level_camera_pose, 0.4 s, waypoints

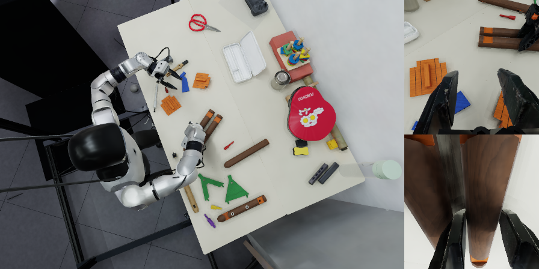R -14 1025 213, 13 97 22, -83 -2 56, 30. L -108 918 401, 82 37 -43, -46 0 -89, 42. Camera 1040, 0 98 19, 100 0 0
R496756303513597522417498556030 L473730350582537457454500411042

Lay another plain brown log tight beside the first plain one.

R496756303512597522417498556045 L473730350582537457454499411043
